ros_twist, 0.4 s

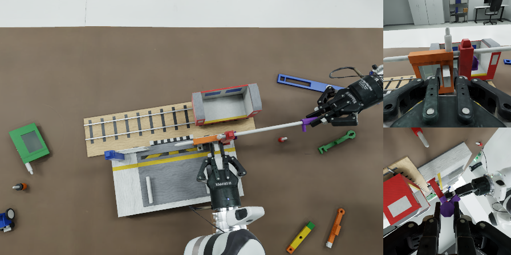R 584 -325 170, -42 80 -42, -83 -16 53, 18. L 509 -64 139, 96 11 -25, 10 -99 -7, 25. Camera 454 15 873, 15 -1 -99, 0 -100 1

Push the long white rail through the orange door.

right_twist: {linear: {x: 0.000, y: -0.001, z: -0.001}, angular: {x: 0.00, y: 0.00, z: 0.00}}
right_gripper: {position: 0.000}
left_twist: {linear: {x: -0.080, y: 0.121, z: 0.062}, angular: {x: -0.21, y: 0.33, z: 0.16}}
left_gripper: {position: 0.025}
